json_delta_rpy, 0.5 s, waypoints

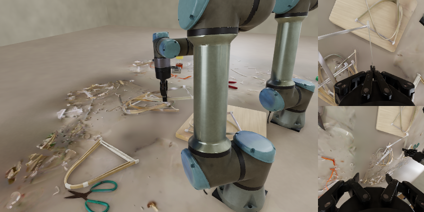R 637 -282 313, 29 50 -82, -35 85 39, 87. L 495 131 129, -11 2 -99, -59 80 8, 1. Camera -107 822 594, 60 -64 -48, -73 -68 0

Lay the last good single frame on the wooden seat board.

{"right": {"position": {"x": -0.1, "y": 0.0, "z": 0.0}, "rotation": {"roll": 0.0, "pitch": 0.1, "yaw": -0.1}}, "left": {"position": {"x": -91.2, "y": -63.6, "z": 1.6}, "rotation": {"roll": 0.0, "pitch": -3.7, "yaw": -43.0}, "grip": 0.00}}
